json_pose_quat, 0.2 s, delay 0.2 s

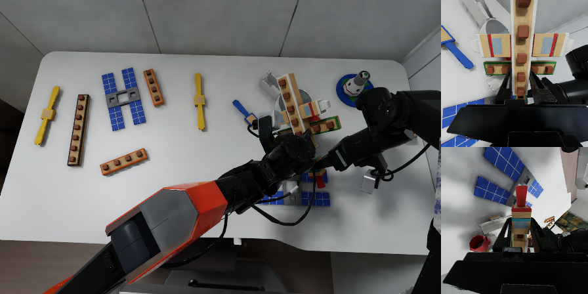R 351 -199 93, -19 53 -82, -57 62 54, 31. L 417 -154 125, 75 -50 -44, -2 -67 74, 31. Camera 178 23 690, 32 2 -95, 8 -100 0
{"right": {"position": [0.351, -0.199, 0.093], "rotation": [0.002, 0.319, -0.900, -0.297], "gripper": 0.031}, "left": {"position": [0.417, -0.154, 0.125], "rotation": [0.372, 0.833, 0.158, 0.377], "gripper": 0.031}}

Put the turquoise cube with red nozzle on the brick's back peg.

{"right": {"position": [0.352, -0.197, 0.095], "rotation": [0.005, 0.320, -0.899, -0.299], "gripper": 0.000}, "left": {"rotation": [0.372, 0.834, 0.157, 0.376], "gripper": 0.000}}
